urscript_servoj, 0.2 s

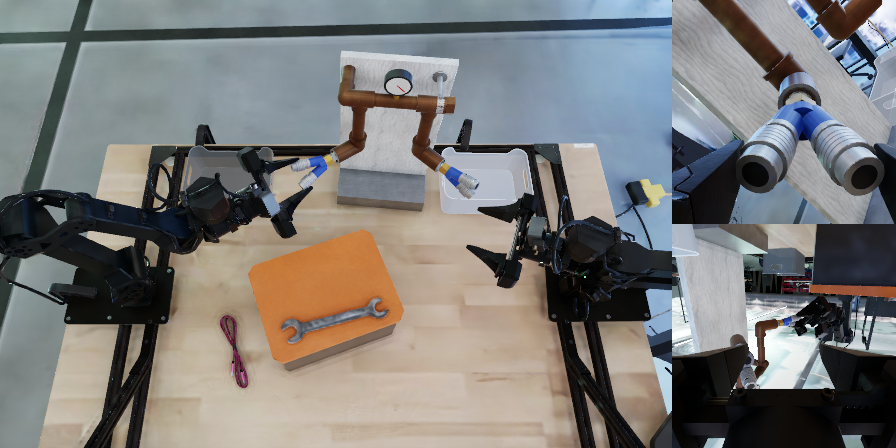R joints -6 6 0 2 14 0, 73 -225 184, 36 93 -7, -93 36 -2, 80. L joints 20 75 22 55 -13 44, 166 110 234, 54 -84 0, -60 -39 -70, 58. Camera -316 40 1032, 43 0 -90, 0 -100 -1
servoj([-0.1040, 0.1100, 0.0053, 0.0399, 0.2360, -0.0031]) # right
rq_move(0) # right
servoj([0.3563, 1.3155, 0.3805, 0.9512, -0.2279, 0.7657]) # left
rq_move(69) # left

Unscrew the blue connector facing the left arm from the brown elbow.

servoj([0.3705, 1.3171, 0.3690, 0.9744, -0.2002, 0.2405]) # left
rq_move(202) # left
